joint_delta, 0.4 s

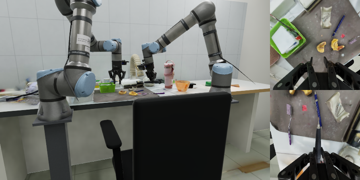R joints -38 -108 -109 -62 80 -48, 448 -207 76, 5 -22 -97, 98 19 0, 25. L joints -121 -106 -109 -55 90 8, 390 109 94, 0 0 -100, -63 -78 0, 45. Camera -856 351 316, 93 -29 -22, -29 -96 0

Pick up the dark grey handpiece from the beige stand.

R615454534529419296475 L605670444386500606540
